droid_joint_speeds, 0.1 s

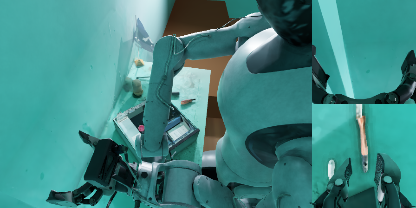R joints -3 -93 -29 -78 -14 -13 41, 291 157 49, -8 36 -93, 98 22 0, 37. L joints 85 -90 -90 -141 87 -1 -37, 466 227 479, 98 -5 17, -6 -100 0, 121. Camera 266 355 857, 7 -61 -79, -99 -11 0

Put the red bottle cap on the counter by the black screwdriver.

[0.16, 0.58, 0.42, -0.72, 0.20, 0.64, 0.54, 0.58, 0.00, 0.00, 0.00, 0.00, 0.00, 0.00, 0.00, 0.00]
